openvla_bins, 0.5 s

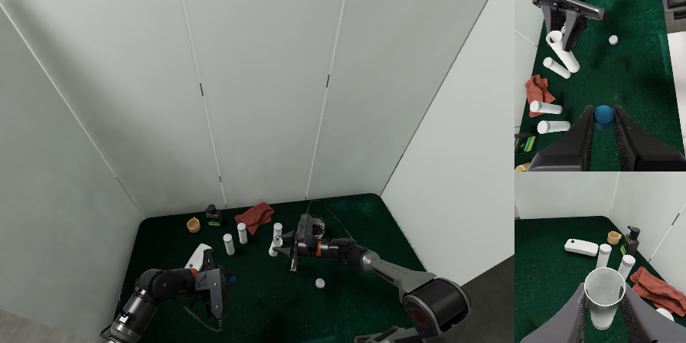R 70 246 797, -88 5 48, 25 -80 55, 31. L -74 302 653, 63 25 73, 17 88 -45, 19. Camera 975, -3 -70 -71

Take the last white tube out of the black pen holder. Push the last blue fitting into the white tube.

89 156 102 141 92 104 0 128 128 128 128 128 128 0
